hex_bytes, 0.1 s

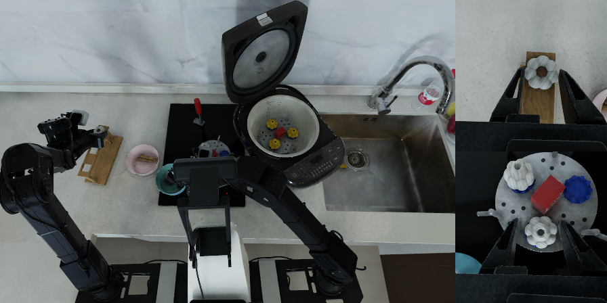R -80 875 316, 11 72 68, 98 1 -17, 51. L -464 800 413, 10 69 72, 99 0 -14, 39. Camera 1116, -1 92 39, 100 1 0

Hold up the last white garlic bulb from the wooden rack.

82580978A7F37F77F97C68087FF7FC7F97FF7FBFFF
